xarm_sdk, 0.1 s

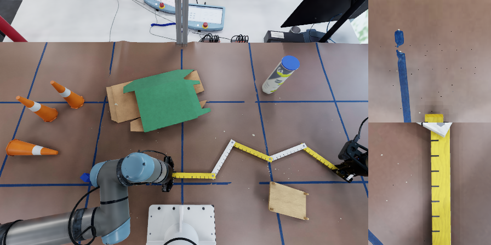R 250 -686 23, 1 -4 -100, 74 -67 3, 21. L 238 32 24, -1 -27 -96, 100 -5 0, 22. Camera 188 -8 796, 35 -1 -94, -2 -100 1
right.set_servo_cartesian([250.5, -685.6, 22.6, 178.1, 1.4, 47.7])
right.set_gripper_position(208)
left.set_servo_cartesian([237.8, 32.0, 24.2, 179.9, 15.7, 87.3])
left.set_gripper_position(209)

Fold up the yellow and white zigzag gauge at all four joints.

right.set_servo_cartesian([298.3, -644.9, 26.6, 178.8, 1.4, 50.7])
right.set_gripper_position(2)
left.set_servo_cartesian([229.0, 21.3, 36.4, 180.0, 15.2, 84.2])
left.set_gripper_position(4)
